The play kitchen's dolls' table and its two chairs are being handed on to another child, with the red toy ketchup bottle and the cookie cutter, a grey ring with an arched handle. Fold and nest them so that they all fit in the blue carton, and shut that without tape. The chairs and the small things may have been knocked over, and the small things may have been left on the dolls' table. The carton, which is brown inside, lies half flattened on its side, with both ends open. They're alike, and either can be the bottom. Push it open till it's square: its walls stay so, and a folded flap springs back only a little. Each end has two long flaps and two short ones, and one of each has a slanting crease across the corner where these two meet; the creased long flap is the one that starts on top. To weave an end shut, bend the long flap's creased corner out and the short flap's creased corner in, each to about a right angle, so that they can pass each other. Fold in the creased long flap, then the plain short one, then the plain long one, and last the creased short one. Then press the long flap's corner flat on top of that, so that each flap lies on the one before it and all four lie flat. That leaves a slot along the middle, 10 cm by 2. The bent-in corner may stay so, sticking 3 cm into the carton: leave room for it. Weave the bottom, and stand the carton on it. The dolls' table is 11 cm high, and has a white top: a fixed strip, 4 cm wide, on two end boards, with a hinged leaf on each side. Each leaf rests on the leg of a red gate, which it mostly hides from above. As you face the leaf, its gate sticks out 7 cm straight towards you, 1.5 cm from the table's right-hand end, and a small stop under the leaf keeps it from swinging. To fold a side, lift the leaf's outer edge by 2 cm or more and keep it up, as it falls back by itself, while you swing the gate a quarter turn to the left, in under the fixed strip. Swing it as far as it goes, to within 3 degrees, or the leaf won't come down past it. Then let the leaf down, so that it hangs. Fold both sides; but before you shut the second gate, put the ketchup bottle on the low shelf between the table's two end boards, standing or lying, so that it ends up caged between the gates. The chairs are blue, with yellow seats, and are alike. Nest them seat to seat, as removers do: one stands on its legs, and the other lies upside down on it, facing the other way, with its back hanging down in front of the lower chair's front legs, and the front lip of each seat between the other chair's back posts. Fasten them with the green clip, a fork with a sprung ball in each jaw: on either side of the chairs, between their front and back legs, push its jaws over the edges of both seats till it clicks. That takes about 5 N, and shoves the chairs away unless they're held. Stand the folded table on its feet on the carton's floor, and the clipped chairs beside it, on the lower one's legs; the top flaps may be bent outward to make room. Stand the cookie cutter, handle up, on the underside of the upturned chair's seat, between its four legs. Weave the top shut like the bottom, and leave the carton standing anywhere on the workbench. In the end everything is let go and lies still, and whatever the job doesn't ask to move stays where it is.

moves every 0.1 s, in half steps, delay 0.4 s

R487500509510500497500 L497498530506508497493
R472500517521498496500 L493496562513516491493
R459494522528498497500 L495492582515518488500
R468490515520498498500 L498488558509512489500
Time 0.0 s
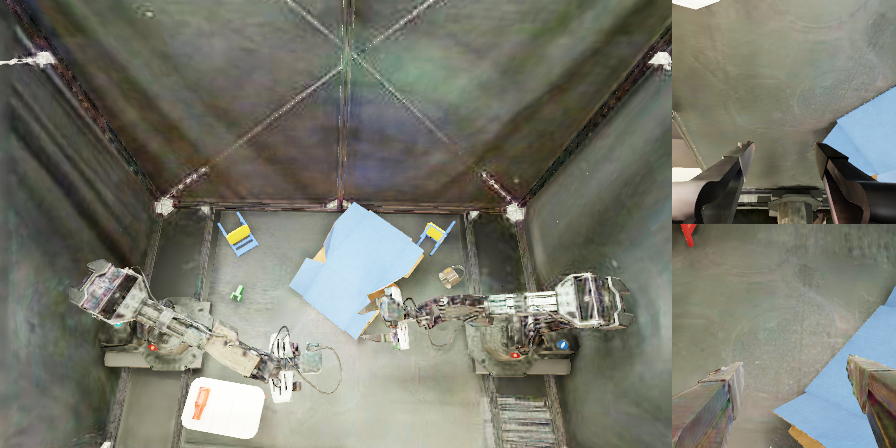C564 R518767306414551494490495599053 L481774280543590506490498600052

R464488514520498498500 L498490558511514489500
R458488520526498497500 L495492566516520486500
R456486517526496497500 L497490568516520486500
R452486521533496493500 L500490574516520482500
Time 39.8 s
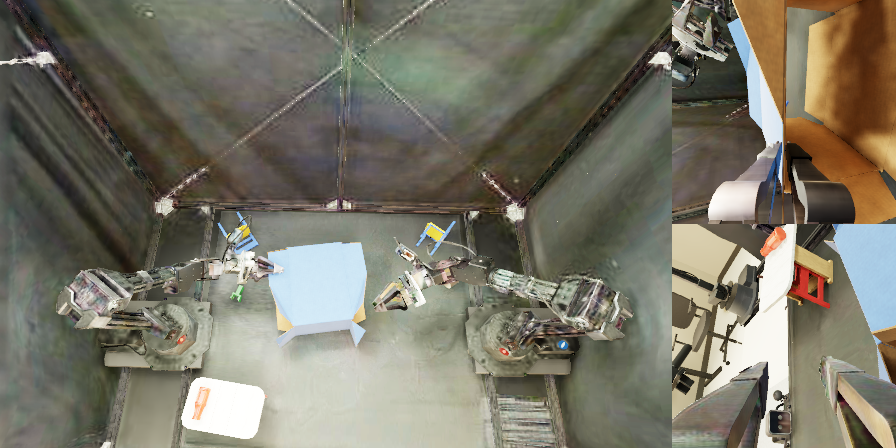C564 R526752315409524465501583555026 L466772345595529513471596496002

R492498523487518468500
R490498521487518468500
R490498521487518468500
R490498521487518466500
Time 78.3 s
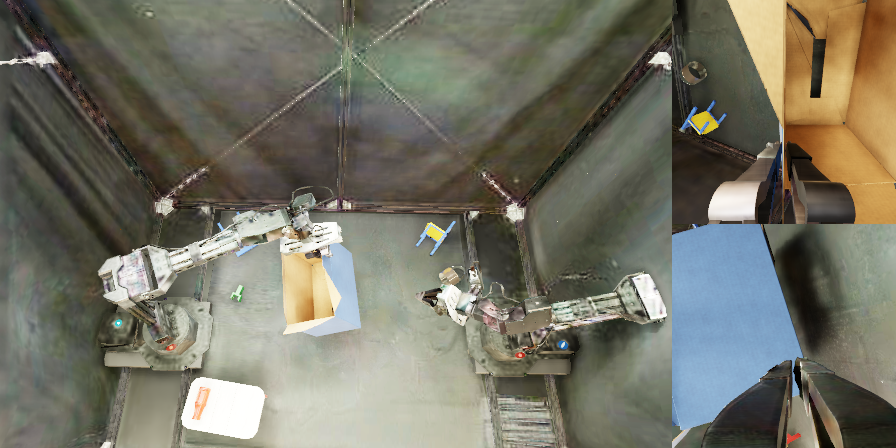C564 R556763326427553543548585477000 L497748347539592506409540490002

L500496498
L498496500
L500494500
hold
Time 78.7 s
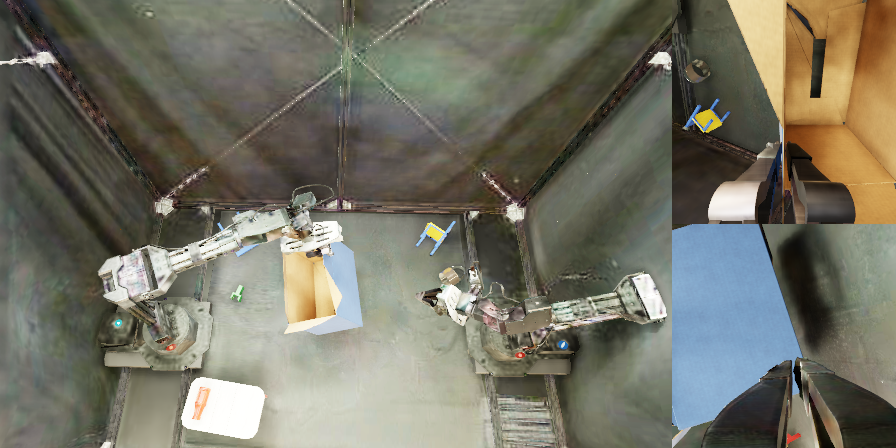C564 R556763326427553543548585477000 L498747347541591507409541490002

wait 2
L514508499
L528518501504500500498
L532530501
L528540499
L516540502
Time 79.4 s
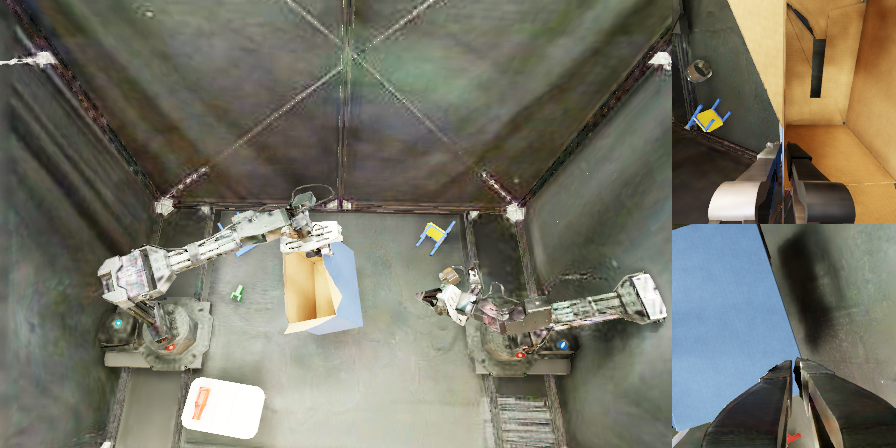C564 R556763326427553543548585477000 L498747347541591507410542490003

L508538503
L530546503
L554554504499500506498
L572552506
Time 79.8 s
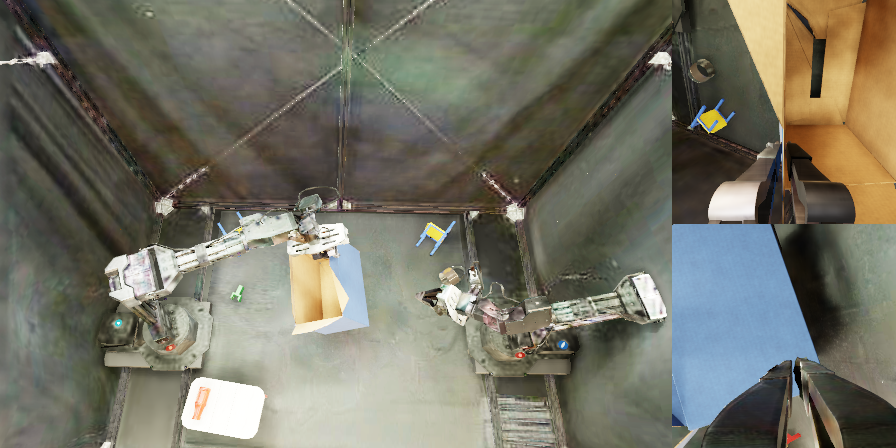C564 R556763326427553543548585477000 L502749347542590509410543491003

L570546505
L548536505
L536538506
L532538505
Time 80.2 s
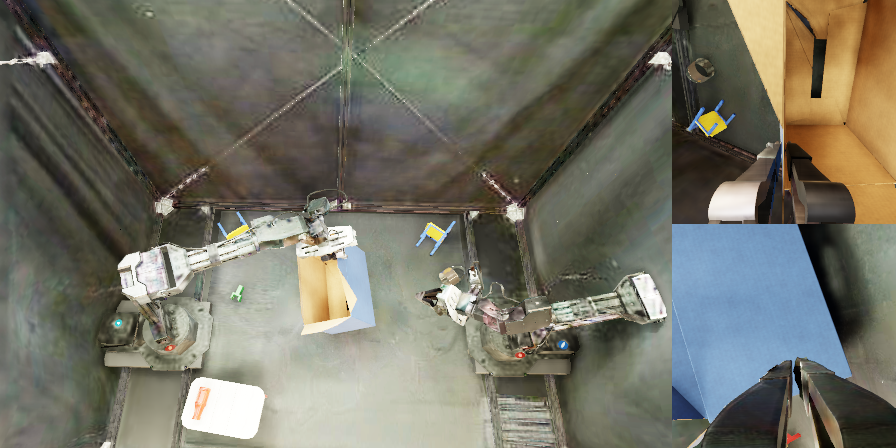C564 R556763326427553543548585477000 L509754348542590510410543491003

L530540505
L526534503
L516526502
L514524501
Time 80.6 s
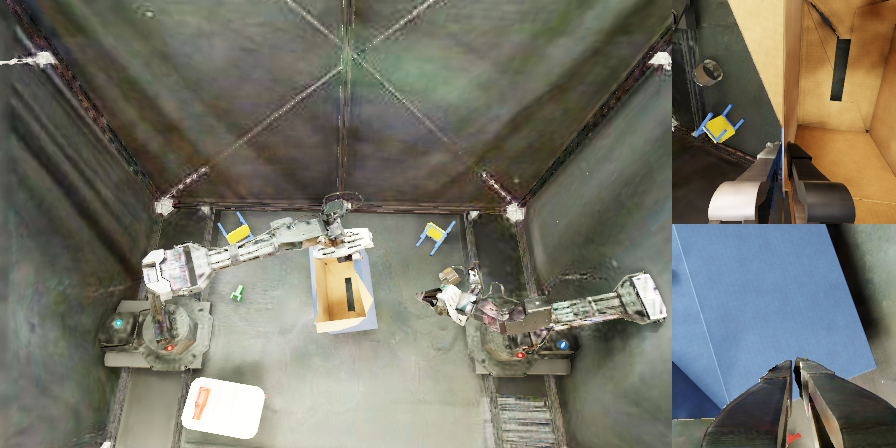C564 R556763326427553543548585477000 L518758349542590510410543491003

L514524501
L514524501
L512524501
L512522501
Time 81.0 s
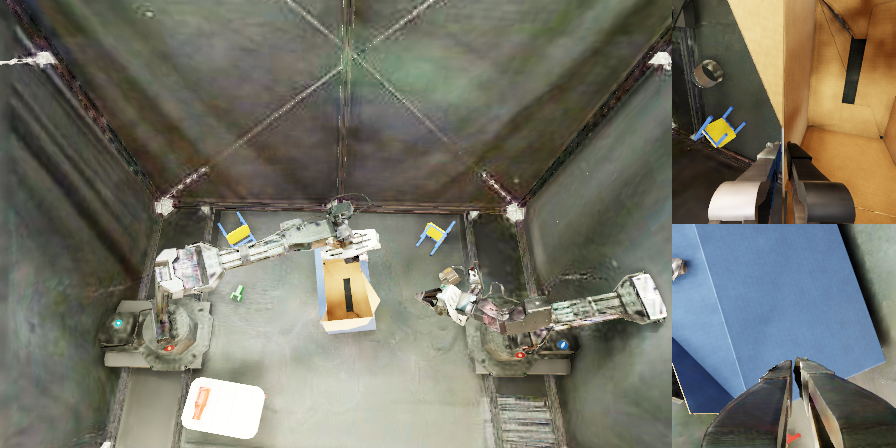C564 R556763326427553543548585477000 L522761349542590510410543491002

L510522501
L504520502
L500516500
L498514500
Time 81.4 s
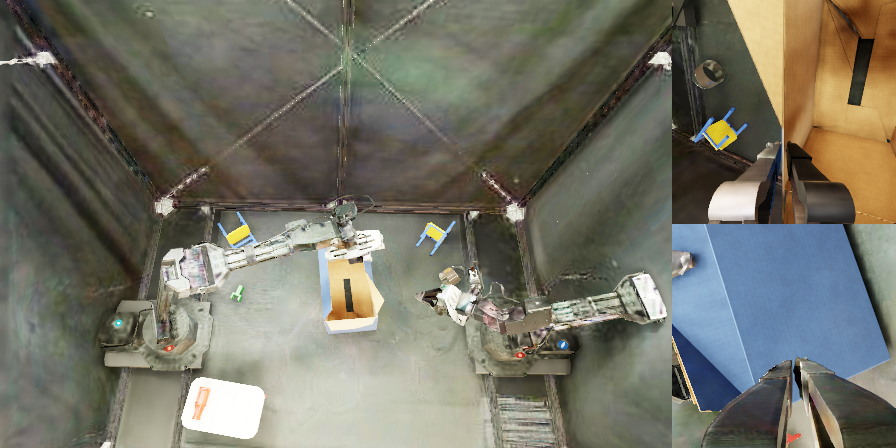C564 R556763326427553543548585477000 L525763350542590510410543490002

L498514500
L498512502
L498508502
hold
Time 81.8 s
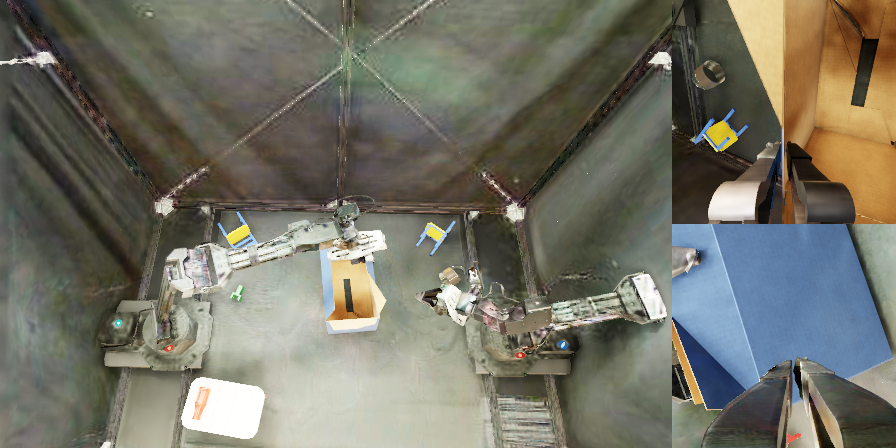C564 R556763326427553543548585477000 L526764350542590510410542490002

hold
hold
L498502500500498502540
L500502500500500502540
